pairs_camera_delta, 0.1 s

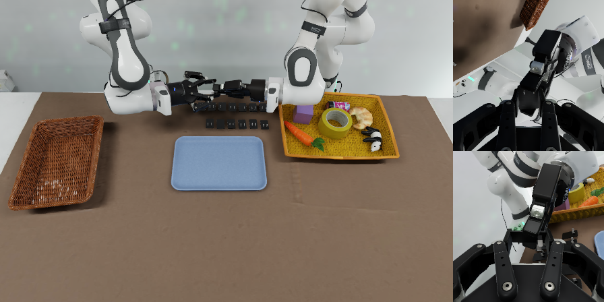R -39 -213 1011, 92 -20 32, 26 95 -15, 50. L -32 -211 1010, -99 -7 13, -13 -9 -99, 29. Camera 868, 2 -58 -81

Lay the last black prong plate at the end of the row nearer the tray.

R: position x=-1 y=-1 z=+1 rotation rx=+0.0 ry=+0.1 rz=-0.1 grip=-40 | L: position x=-1 y=-2 z=+0 rotation rx=+0.0 ry=-0.1 rz=+0.3 grip=-24
